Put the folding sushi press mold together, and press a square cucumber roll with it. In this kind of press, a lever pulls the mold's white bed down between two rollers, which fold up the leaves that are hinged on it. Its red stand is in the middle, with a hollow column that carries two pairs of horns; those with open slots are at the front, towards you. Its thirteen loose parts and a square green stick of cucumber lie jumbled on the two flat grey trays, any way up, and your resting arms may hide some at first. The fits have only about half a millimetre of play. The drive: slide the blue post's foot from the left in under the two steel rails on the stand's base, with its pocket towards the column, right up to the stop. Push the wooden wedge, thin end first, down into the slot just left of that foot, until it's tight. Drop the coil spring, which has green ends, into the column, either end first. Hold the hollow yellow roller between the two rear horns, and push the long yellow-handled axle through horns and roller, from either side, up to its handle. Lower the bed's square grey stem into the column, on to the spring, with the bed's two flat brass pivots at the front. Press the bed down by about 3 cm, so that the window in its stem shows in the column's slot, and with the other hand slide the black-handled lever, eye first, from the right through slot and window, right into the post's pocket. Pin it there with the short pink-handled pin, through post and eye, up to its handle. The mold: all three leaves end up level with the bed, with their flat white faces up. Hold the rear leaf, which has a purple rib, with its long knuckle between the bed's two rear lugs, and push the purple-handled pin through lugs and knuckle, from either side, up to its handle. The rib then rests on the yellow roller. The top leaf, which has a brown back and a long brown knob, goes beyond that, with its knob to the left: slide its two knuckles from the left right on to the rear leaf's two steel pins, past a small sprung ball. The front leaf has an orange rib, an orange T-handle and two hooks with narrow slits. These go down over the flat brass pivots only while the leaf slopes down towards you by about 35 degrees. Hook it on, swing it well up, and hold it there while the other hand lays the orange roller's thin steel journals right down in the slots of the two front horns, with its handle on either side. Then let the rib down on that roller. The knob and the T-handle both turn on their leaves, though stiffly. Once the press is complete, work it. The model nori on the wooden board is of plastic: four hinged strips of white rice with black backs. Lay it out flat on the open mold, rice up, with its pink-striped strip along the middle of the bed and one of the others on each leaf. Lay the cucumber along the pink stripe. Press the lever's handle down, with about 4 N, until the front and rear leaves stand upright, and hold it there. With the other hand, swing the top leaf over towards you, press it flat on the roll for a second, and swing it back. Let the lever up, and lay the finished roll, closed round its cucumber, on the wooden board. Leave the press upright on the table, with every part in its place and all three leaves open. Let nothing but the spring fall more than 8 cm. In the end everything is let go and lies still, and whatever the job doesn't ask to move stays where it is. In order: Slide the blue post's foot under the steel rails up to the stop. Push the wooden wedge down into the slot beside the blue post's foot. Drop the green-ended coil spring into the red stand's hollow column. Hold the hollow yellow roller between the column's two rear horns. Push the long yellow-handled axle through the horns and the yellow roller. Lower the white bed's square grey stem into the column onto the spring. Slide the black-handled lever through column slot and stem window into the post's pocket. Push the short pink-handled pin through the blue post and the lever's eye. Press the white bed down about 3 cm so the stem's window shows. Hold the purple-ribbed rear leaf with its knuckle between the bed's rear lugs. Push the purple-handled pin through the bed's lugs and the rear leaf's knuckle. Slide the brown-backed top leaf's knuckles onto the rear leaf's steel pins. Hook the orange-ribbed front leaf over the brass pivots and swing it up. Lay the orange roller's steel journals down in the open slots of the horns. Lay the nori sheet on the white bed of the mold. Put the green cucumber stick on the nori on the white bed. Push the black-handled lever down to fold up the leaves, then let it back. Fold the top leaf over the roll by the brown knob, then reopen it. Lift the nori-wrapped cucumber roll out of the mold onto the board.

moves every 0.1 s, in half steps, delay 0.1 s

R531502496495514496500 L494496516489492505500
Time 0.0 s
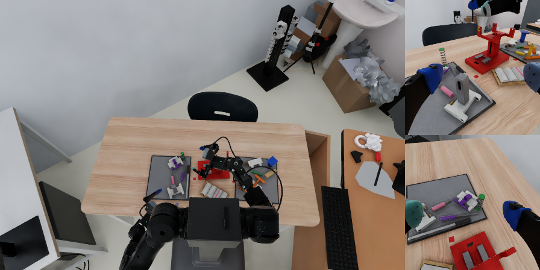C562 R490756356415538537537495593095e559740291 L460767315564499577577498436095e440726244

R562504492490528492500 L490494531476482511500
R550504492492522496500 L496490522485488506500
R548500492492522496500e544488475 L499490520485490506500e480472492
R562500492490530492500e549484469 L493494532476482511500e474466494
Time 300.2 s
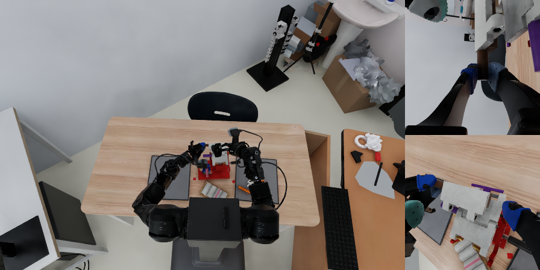C562 R519753371445566551583544534093e558739295 L500759377572519567498597474012e441735296

R499496503 L493506539
L493502536499500498490
L495504528
L497504524
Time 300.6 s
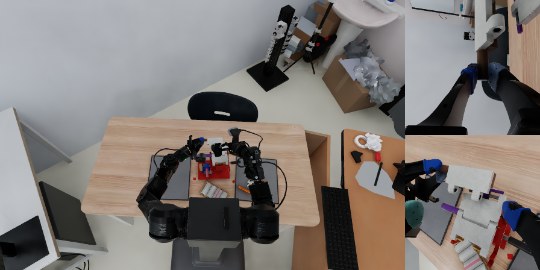C562 R519753371445566551583544534093e558739296 L499760384572519567499597474012e445734302

L499508513
L501510504
L502516499
L501516502
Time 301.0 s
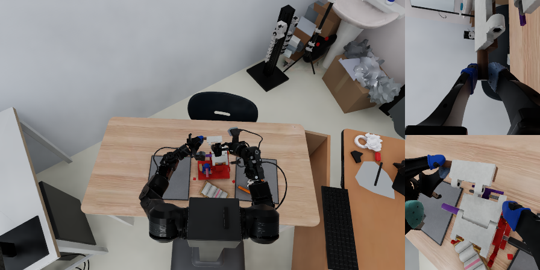C562 R519753371445566551583544534093e558739296 L498762386571519567499596474012e447734304

L501514502
L501506502
hold
hold
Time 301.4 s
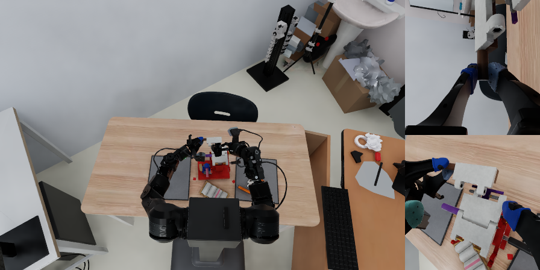C562 R519753371445566551583544534093e558739296 L498764386571519567499596473012e448734305

hold
L503506498
L501514494
L500516493
L498518494
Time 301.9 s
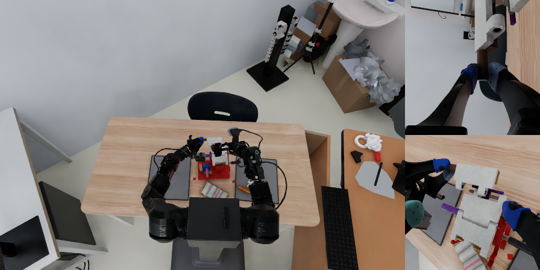C562 R519753371445566551583544534093e558739296 L498765386572518567499597474012e449734305

L501518494
L501518494
L501516494
L501516494499500498490
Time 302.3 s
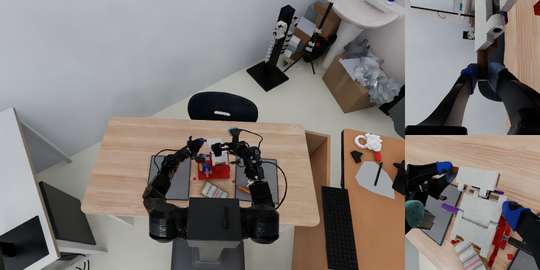C562 R519753371445566551583544534093e558739296 L498767386572518567499597474012e450735305

L499512496
L499508496
L501504497
L499504498
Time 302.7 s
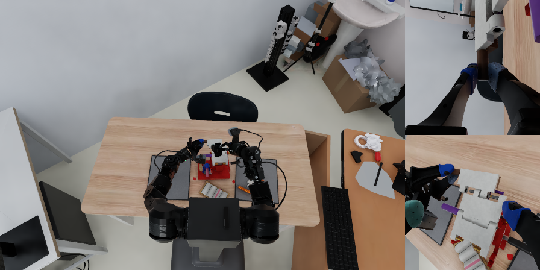C562 R519753371445566551583544534093e558739296 L498768385572518567500597474012e451735305

L499506498
L501504497
L501504497
hold
L504502499
L512502499497500499490
L512502499
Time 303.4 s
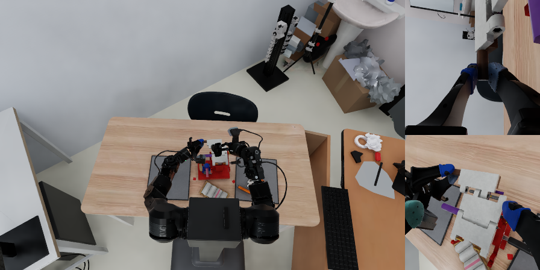C562 R519753371445566551583544534093e558739296 L499769385572518567500597474012e451735305

L512498499
L514496500
L514496500
L510498500
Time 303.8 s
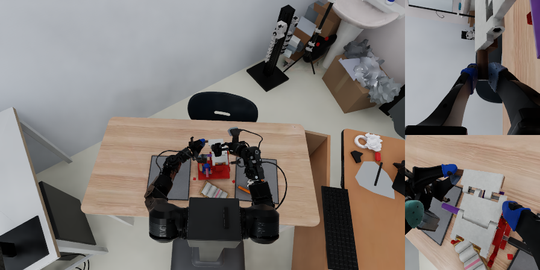C562 R519753371445566551583544534093e558739296 L500768385571519567500596473012e452735305

L506498501
hold
L503500498
L503500498
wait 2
L506500501
L507502500
L512504499502502499490
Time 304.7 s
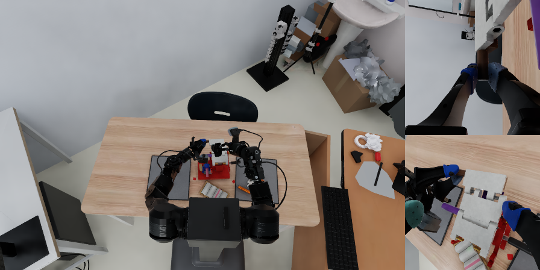C562 R519753371445566551583544534093e558739296 L502768385572519567501596473012e452735305

L510504500
L508502502
L506500501
L508500502
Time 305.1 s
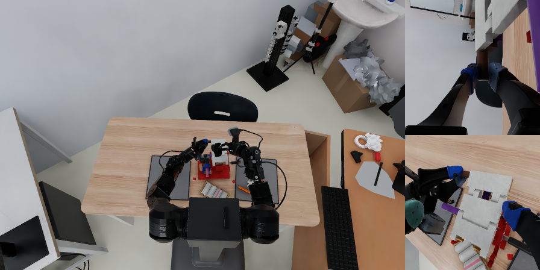C562 R519753371445566551583544534093e558739296 L504769385572518567502596473012e454736306

L507500503
L506498501
L506498498
L504498499
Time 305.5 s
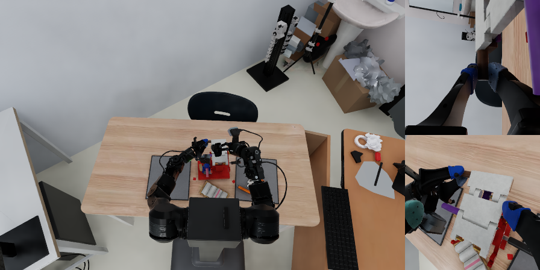C562 R519753371445566551583544534094e558739296 L504769386572518567501596473012e454735306

L504498499
L504498499
L504498499
L504498499
L504498499
L504498499
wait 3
L502500499502502499518
L502500499500500500518
L497506499500498500514
L482514505
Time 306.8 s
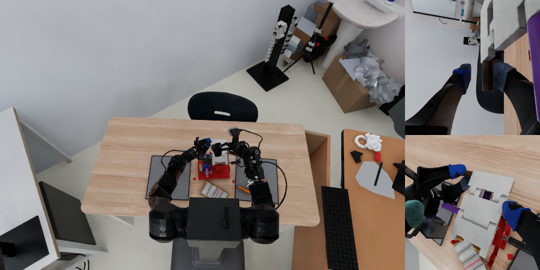C562 R519753371445566551583544534093e558739296 L507768385574516565502597474028e455736307

L483516504
L488510503
L488508503
L488508503
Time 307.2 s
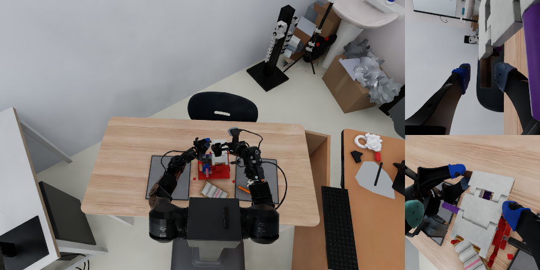C562 R519753371445566551583544534094e558739296 L506769385573516566502597475029e456736307

L488508503
L488508503
L489508502
L489508502
L491506501
L496504501
hold
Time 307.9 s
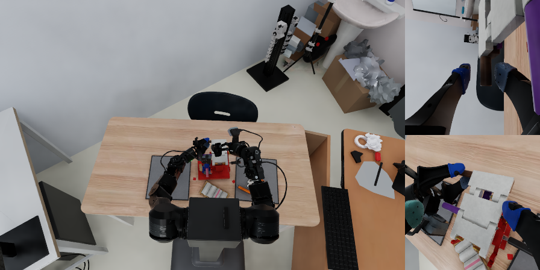C562 R519753371445566551583544534094e559739296 L506769385573516567502597475029e455736307

hold
R521518488495494493460 L486500490
R545534477491488484460 L475502481
R557544473490488478460 L475502474499500498500
R555544470490486478467 L475492464495504493500
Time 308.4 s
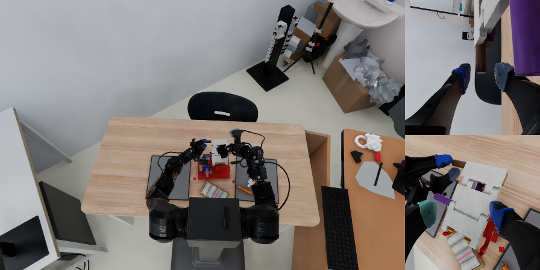C562 R524756369446571546584539538055e562738295 L501770384571518568500597474029e452736304

R554546466487484477480 L466484453493506493500
R548540472489488481492e542484491 L466486458494506495500
R544538472490488482500e542482493 L472486452492510491500
R548540472491486480500 L471484443488512489500
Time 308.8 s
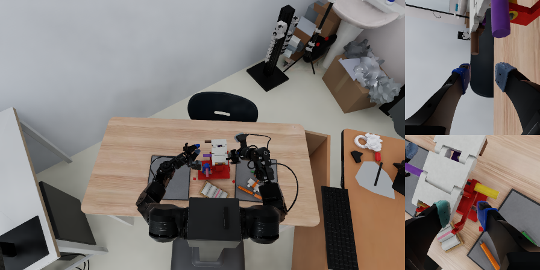C562 R534763364453580536585530543029e568736293 L493770376573521565501595468029e443735297

R551538472490486478500 L460488438484510491500
R553540471488486479500 L473488432480512489500
R556542469487484477500 L486488427479514487500
R554538473490486478500e533478495 L494490431482514488500
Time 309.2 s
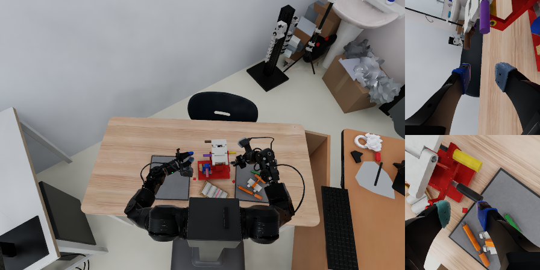C562 R543771358461588526583522551029e574733292 L486769364578525557504589456029e434732289

R552536474491488480500e534476496 L510490433483512490500
R554538473491486480500 L525490430480512489500
R550536473489486481500 L535490430479512487500
R549534476491488480500 L540490434482512488500
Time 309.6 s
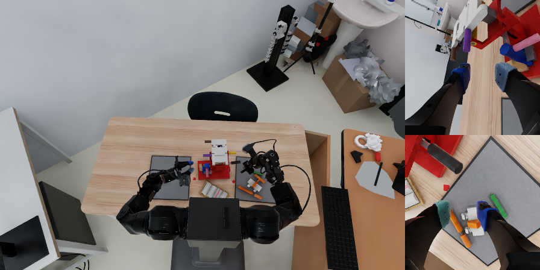C562 R553778353472594517581514558029e579729291 L487768351584528547505582443029e429729283

R549534476492488481500 L548492436483512490500
R550534473490486482500e520480501 L551492433483512490500
R535524481494492487500e519480504 L537492455489508491500
R541524482493492483500 L518492480495504493500
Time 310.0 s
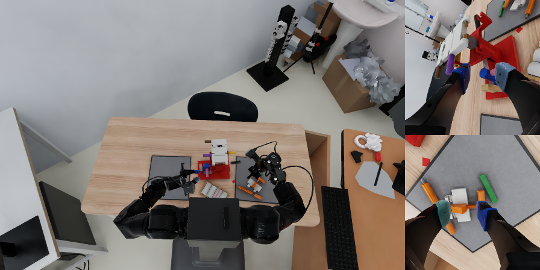C562 R562784349482598510577508564029e581727291 L494768339588529538505574433029e427728279

R541528479491488484500 L507492495
R544530475491488484500 L507492495
R535522484494492487500 L507494495
R523522487494494492500e507488507 L507494495
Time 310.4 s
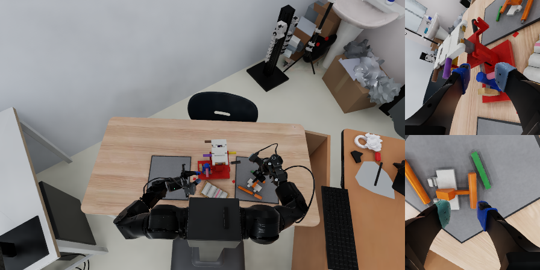C562 R569789345491600505572503569029e583725291 L495768338588529537505574432029e427728279

R518524490495496493500e507488510 L505496497
R519520492497496492500 L503496498
R515516494498498494500
R511514495498498494500
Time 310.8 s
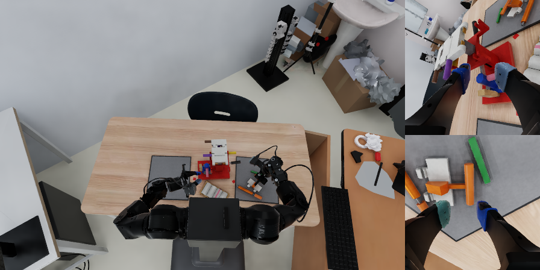C562 R573793343495600502570502571029e583724292 L496767338589528537505573432029e427728278

R509514496
R503514498499496498500
R505514497498496497500e502490511
R502508496e505488511
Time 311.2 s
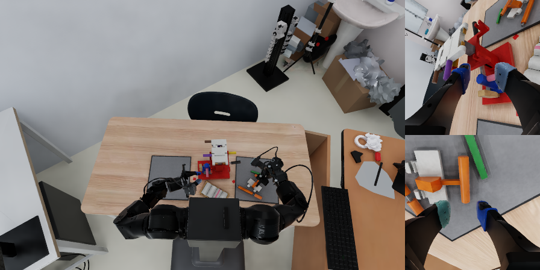C562 R575796343498600501569500572029e583724293 L496767338589528537505573432029e427728278

R505502497
R509500499
hold
hold
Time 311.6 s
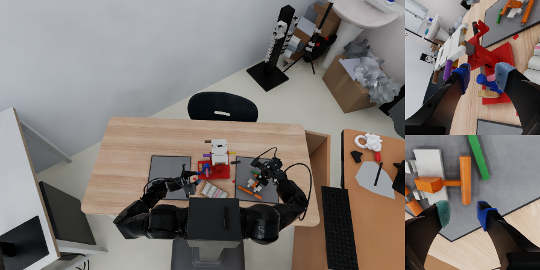C562 R575797343499600501568500573029e583723294 L496767338589528537505573432029e427728278

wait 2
R503518501
R504536499498502501500
R499540496
R496532498
R497524499
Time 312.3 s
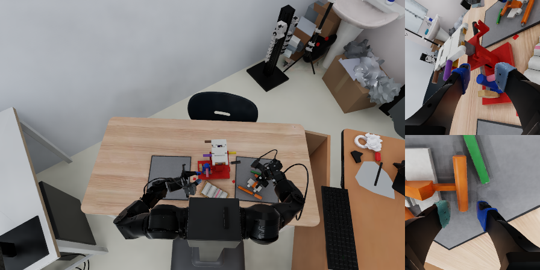C562 R576802343499600501570500572029e581725295 L496767338589528537505573432029e427728278

R496520498
R494510499500498500471e498494511
R496504501500498500471e501492509
R497500499500498500485
